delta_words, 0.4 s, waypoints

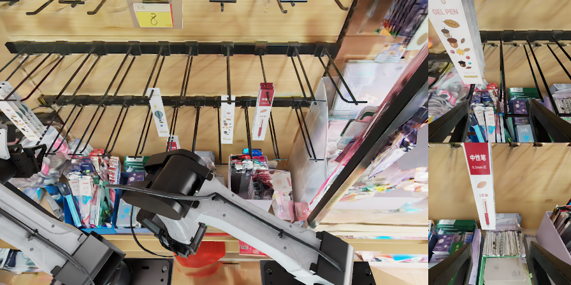R -111 700 373, 1 31 95, 100 -1 0, 61. L -489 527 394, 1 41 91, 100 0 -1, 63. Camera 1051, -1 79 61, 100 1 0

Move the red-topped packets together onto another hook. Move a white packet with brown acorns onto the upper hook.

R left 28 down 49 away 28 tipnear 2 cw 1 open 1 L left 38 down 6 away 22 tipaway 1 cw 1 close 1
